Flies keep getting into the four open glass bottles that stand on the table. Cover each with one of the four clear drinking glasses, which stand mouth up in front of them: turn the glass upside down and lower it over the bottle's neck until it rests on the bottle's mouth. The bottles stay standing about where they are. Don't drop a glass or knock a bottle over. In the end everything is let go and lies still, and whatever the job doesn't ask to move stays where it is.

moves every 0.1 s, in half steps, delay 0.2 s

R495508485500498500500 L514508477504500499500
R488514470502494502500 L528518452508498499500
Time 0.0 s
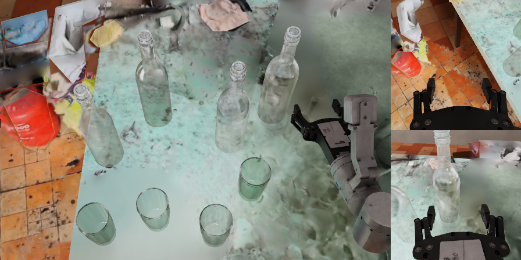C560 R559666357485524596599500516070e571663215 L395670352530561574593500462070e398640228

R481528449502490502500 L550534418511498496500
R478536435500488502500 L564542395515496495500
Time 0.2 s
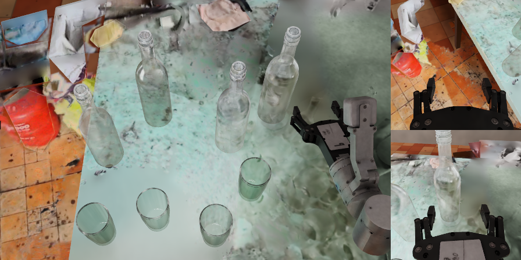C560 R558666354483523596598501518070e572663212 L398670348530558576593501463070e399643222

R477542427500488502500 L568550382517496495500
R476542425500488502500 L571552377517496495500
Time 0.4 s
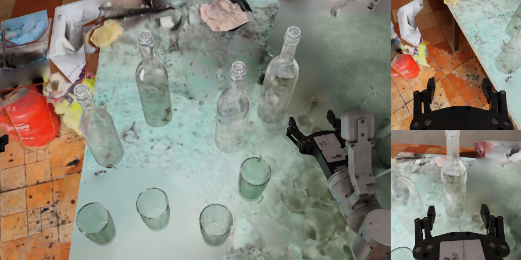C560 R556669350479522595598501521070e572663208 L402673342530554579593502464070e402646213

R476546423500486502500 L569552378515494493500
R474544425500486502500 L572550379515494493500
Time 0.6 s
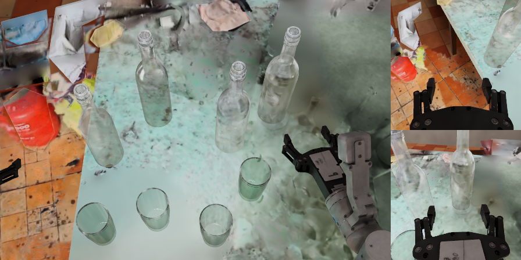C560 R553673341474521594596502526070e573662199 L411678327529546584594504465070e412651195

R475548429500488502500 L574550383517492495500
R472548432500486502500 L579552386517490493500
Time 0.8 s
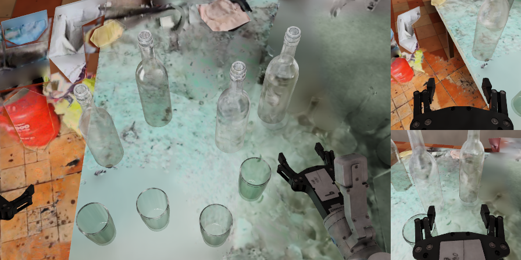C560 R550678333469520593595503531070e574660193 L418682316529540587594504467070e421651182

R467562439500486500500 L592554402515488491500
R466568449502488500500 L601554417516486489500
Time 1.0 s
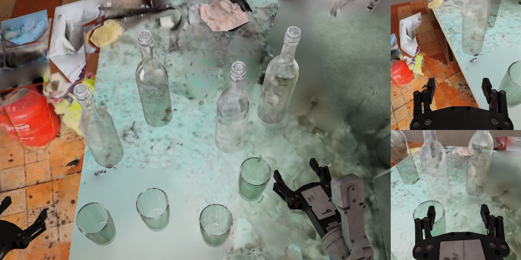C560 R548680329466519592594503535070e575659189 L424685308527534590595506470070e428650173

R467568465502490498500 L600544447514486487500
R472562481501494496500 L588544470510486488500e537486481
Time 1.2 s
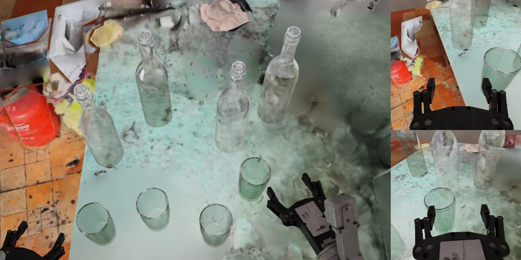C560 R544687322460517590592502540070e575657185 L435690297522525594597506476070e441646164

R478542492 L565526488508490490500e499494494
R483528497500498500500 L553526490503496493500
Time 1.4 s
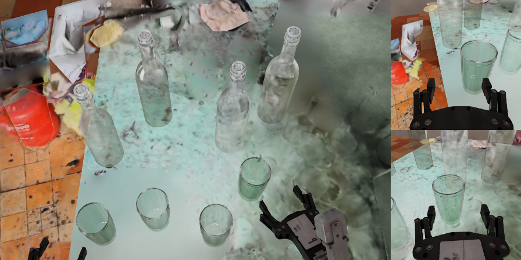C560 R541694319458517589591500542070e575657185 L443694294517519597598503482070e446645162

R492512499e505502507 L526512495
R498504500 L510506498e492500501
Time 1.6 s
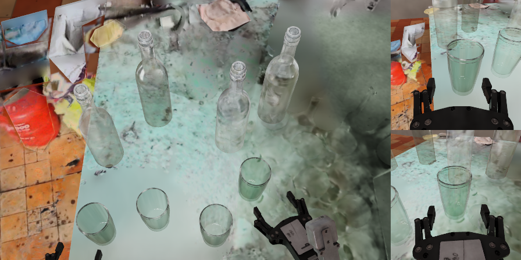C560 R540696319458517589590500543070e574658186 L448696293516518597599501483070e447644161

L500500502e486500501
hold
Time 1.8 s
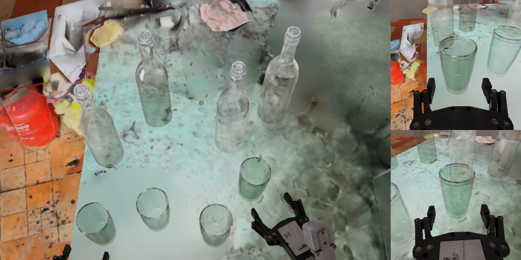C560 R539698319457517589590500543070e575658186 L450697293516518597599500484070e447644161

hold
hold
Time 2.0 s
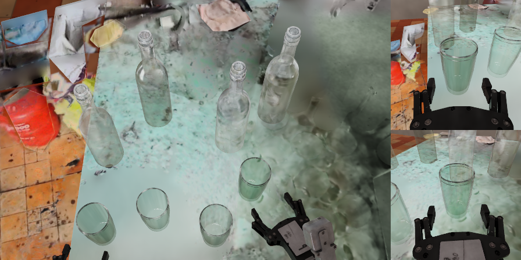C560 R539698319457517589590500543070e575658186 L450697293516517597599500484070e446644161

hold
R491518518 L503516516
R482536536 L505532530
R473540552 L508536547e470536546
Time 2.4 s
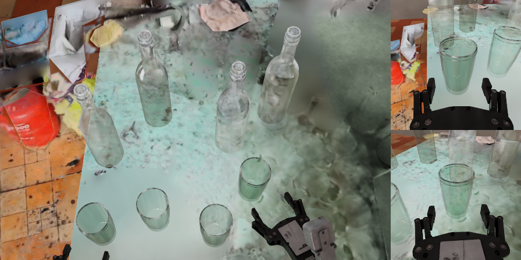C560 R539699320458517589590500543070e574659188 L450698294516518597599500484070e446646163

R470536558 L508534555e465536553
R471526554 L512524553
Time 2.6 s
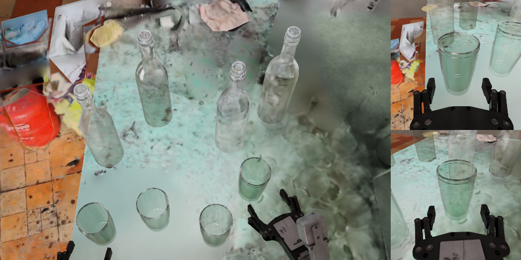C560 R537702323457518589590500543070e573660192 L450702297515518597599500485070e445648165

R476518545 L508516547
R482510534e501506540 L507508537
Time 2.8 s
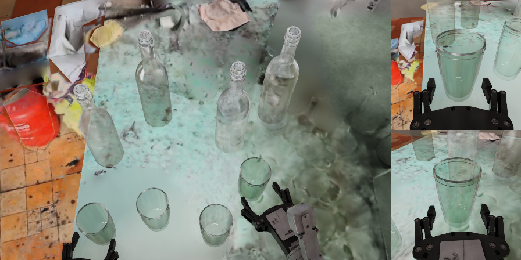C560 R534706329458517589590500543070e571662198 L451705302516518597599500484070e442651170

R487506527e506502531 L505504530e480512526
R492504514500498498460 L505502515502500500460e480506514
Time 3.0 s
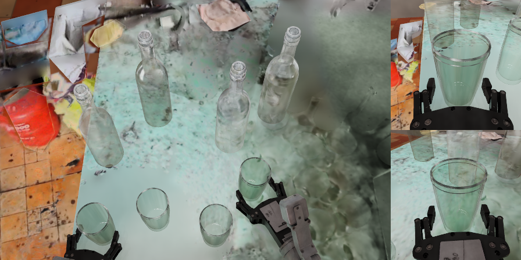C560 R532707333458517589590500543070e570663202 L452706307516518597599500484070e442653174

R497500505500498500460 L503500506500502502460
R500500500500500500460 L500500500500500500460
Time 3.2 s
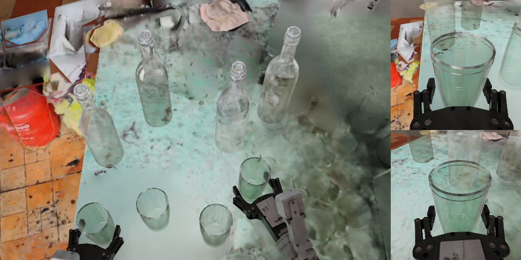C560 R531708336457517589590500543059e571663205 L452707309516517597599500484058e440655176

R500502500500500500460 L500500500500500500460
R500502500500500500460 L500500500500500500460
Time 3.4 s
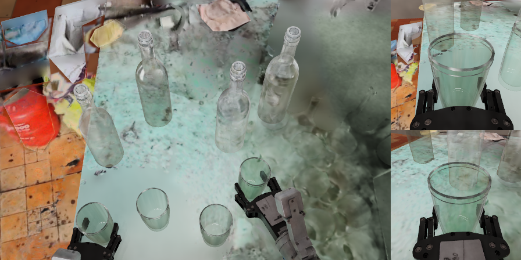C560 R531707336457517589590500543057e571663206 L452707309516517597599500484057e440655177

R500502498500500500460 L500500500500500500460
hold
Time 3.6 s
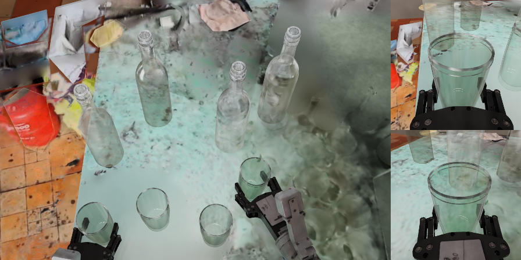C560 R531707336457517589590500543057e571663206 L452707309516517597599500484057e440655177

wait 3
R500474500 L500476500
R500448500 L500450500
R506404513515496479490 L498410513508504523490
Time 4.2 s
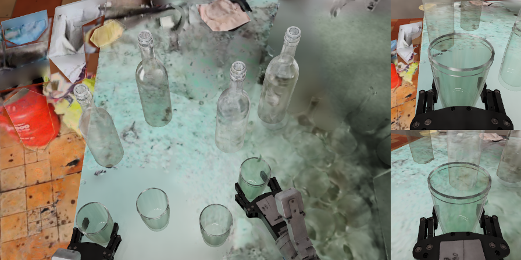C560 R531707335457518589590500543057e571663205 L452706309516518597599500484057e439654176

R514378524527494461490 L494388523514508544490
R518368533537492447490 L494380534521512561490e449490501
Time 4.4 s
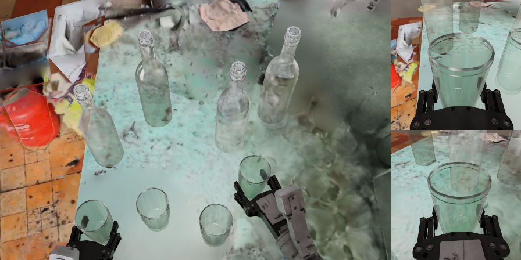C560 R531700336457519588589494544057e573663203 L453699310516519597598507483057e438653174

R517376536541492436490 L495386540524514575490e442494515
R519384539544492431490 L498394543524514579490
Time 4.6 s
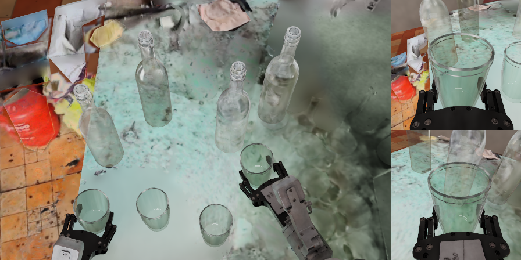C560 R533690338458517589586477545057e577662203 L452690312516517597595523481057e435652173

R518386542544492431490 L498396545526514577490
R520394541542494429490 L498402545526512577490
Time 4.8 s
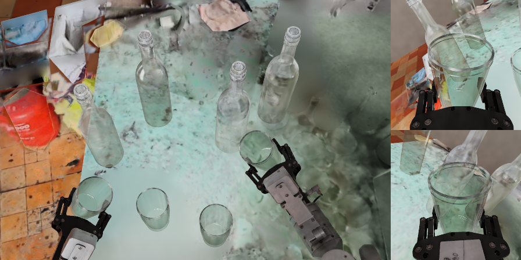C560 R535677343460513591572444540057e584660207 L451678317516513598579557479057e428651176

R518394542544494429490 L496404543528510578490
R518398542542496429490 L498406543528510578490
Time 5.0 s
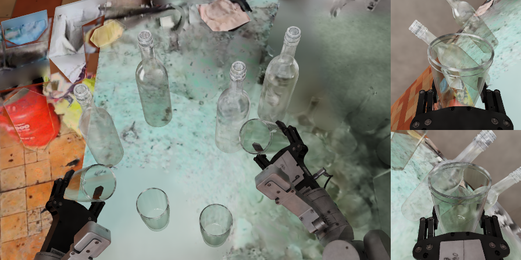C560 R537670346461511591559427535057e588659210 L451671320517511598564574480057e423651179

R518402544542498429490 L498410543526508577490
R516404544542498427490 L500412545526506579490
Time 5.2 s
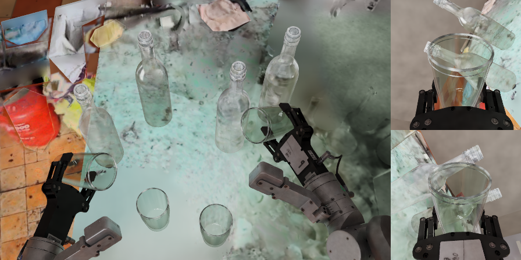C560 R539661350461508592536410523057e593656215 L450663325518507598539591486057e417650183

R516406544542500427490 L500412545528506578490
R514408546540502428490 L500416545528504576490
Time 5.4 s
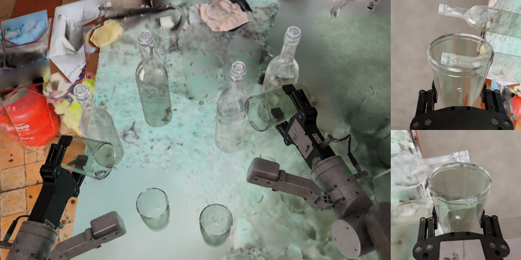C560 R542650355463504593504400506057e599652222 L449653330519503598503600496057e409649190

R514412546540504428490 L498420545528502578490
R515416550540506428490 L498424545528500578490
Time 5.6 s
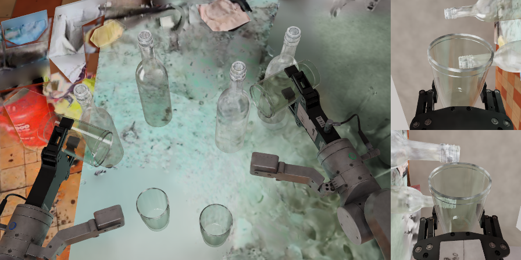C560 R543644358464502593484401495057e602649226 L449647333520500598482598503057e405647195

R514420554540508426490 L496428545528498578490e452460570
R511430559538510426490 L496438547528498576490e459462568
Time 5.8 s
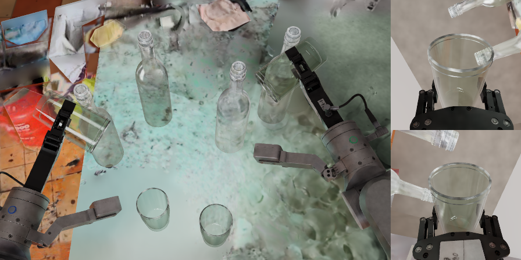C560 R545636363465498594458411483057e605645232 L449640338521497598454588513057e400644201

R509438559536510429490 L499446551528496578490
R507456562534512431490 L499464553527494572490
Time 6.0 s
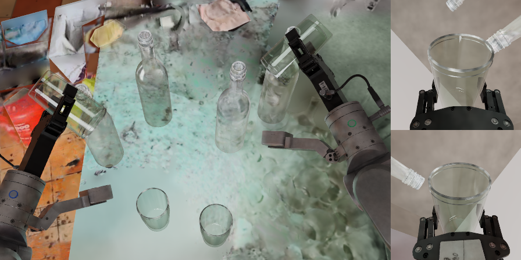C560 R547628370468493595429435472057e607640239 L449632343522492597426564522057e395640210

R507468564533514433490 L501476551526494566490
R502486557527512446490 L500494545522494553490
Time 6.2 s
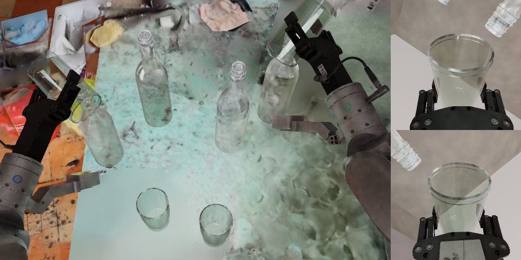C560 R547625375469491595417453469057e607637243 L449630347523490597414545525057e394638214

R501496549523508457490 L501502540518496542490
R500504535515506471490 L506506531513496528490
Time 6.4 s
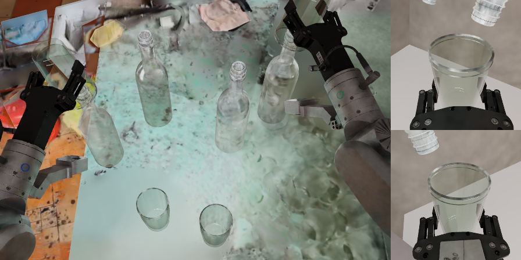C560 R548623382472486595406482470057e605635249 L448628353523486596405517526057e394637220

R499502527511506480490 L504504524509496519490
R496496513506502491490 L504500511505498507490e497492517
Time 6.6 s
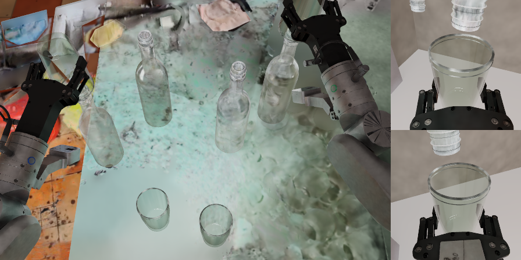C560 R549624386473485595404496472057e603634252 L449630356524484596403504525057e395638223

R497492505 L501496504e494490509
R498490500 L500494500
